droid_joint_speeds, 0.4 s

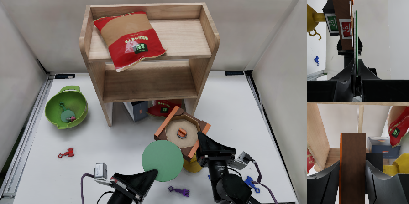R joints 47 41 15 26 46 90, 265 -163 231, 100 2 -1, -1 -1 -100, 40. L joints -85 57 22 37 -54 -89, 145 4 253, 86 -51 2, -1 3 100, 4. Camera 0 11 831, 56 -2 -83, -1 -100 2

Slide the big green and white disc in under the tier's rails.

[0.00, 0.00, 0.00, 0.00, 0.00, 0.00, 1.00, 0.08, 0.12, 0.01, 0.05, 0.08, -0.03, 1.00]
